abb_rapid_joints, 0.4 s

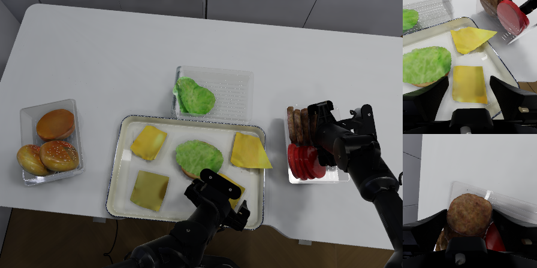R joints 8 107 -67 -5 25 80, 446 -257 45, 51 0 -86, -80 -36 -48, 98. L joints -62 100 -57 50 23 -78, 263 -39 34, 53 -30 -80, -45 -89 4, 91. Camera 156 11 759, 33 3 -95, 11 -99 1
T_ROB_R: MoveAbsJ [8.3,106.8,-67.1,-5.1,24.9,79.8], vmax, fine, tool0;
T_ROB_R: g_MoveTo 97.8;
T_ROB_L: MoveAbsJ [-61.5,100.4,-56.6,49.7,23.3,-77.9], vmax, fine, tool0;
T_ROB_L: g_MoveTo 91.0;

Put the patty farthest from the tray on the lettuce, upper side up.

T_ROB_R: MoveAbsJ [8.2,106.9,-67.2,-5.1,24.8,79.8], vmax, fine, tool0;
T_ROB_R: g_MoveTo 99.0;
T_ROB_L: MoveAbsJ [-61.5,102.1,-55.4,54.8,21.8,-83.4], vmax, fine, tool0;
